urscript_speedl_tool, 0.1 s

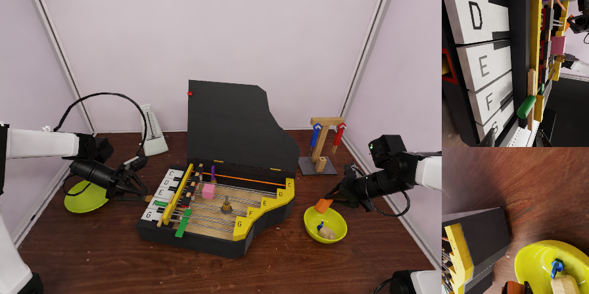R 304 524 428, -54 77 32, 69 63 -34, 12. L -224 513 434, 87 46 -17, 44 -89 -16, 37. Camera 630, 0 62 78, 100 1 0

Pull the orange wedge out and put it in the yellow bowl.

speedl(in_tool([0.000, 0.000, 0.000, 0.00, 0.00, 0.00]), a=5) # right
rq_move(255) # right
speedl(in_tool([-0.004, 0.002, 0.000, 0.00, 0.00, 0.00]), a=5) # left
rq_move(159) # left
